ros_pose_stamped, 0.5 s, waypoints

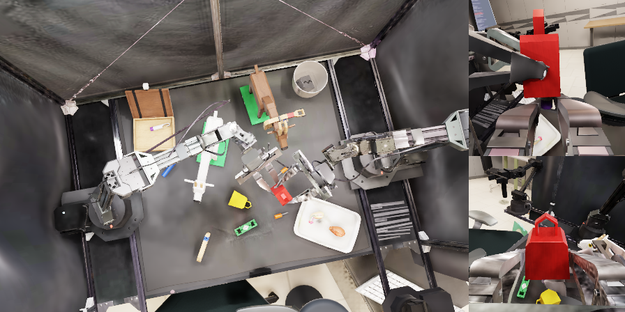R -67 -91 339, -38 88 -29, 88 44 18, 49. L -53 -82 292, -89 -42 -19, -40 90 -17, 12. Camera -89 61 1346, 15 -4 -99, -19 -98 1
right_pose: {position: {x: -0.0666, y: -0.0913, z: 0.3386}, orientation: {x: -0.377, y: -0.708, z: -0.374, w: 0.466}}
right_gripper: {position: 0.0495}
left_pose: {position: {x: -0.0534, y: -0.0819, z: 0.2920}, orientation: {x: 0.105, y: -0.764, z: 0.194, w: 0.607}}
left_gripper: {position: 0.0125}

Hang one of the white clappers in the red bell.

right_pose: {position: {x: -0.0667, y: -0.0912, z: 0.3386}, orientation: {x: -0.377, y: -0.708, z: -0.374, w: 0.467}}
right_gripper: {position: 0.0392}
left_pose: {position: {x: -0.0474, y: -0.0838, z: 0.2773}, orientation: {x: 0.118, y: -0.765, z: 0.186, w: 0.606}}
left_gripper: {position: 0.0000}
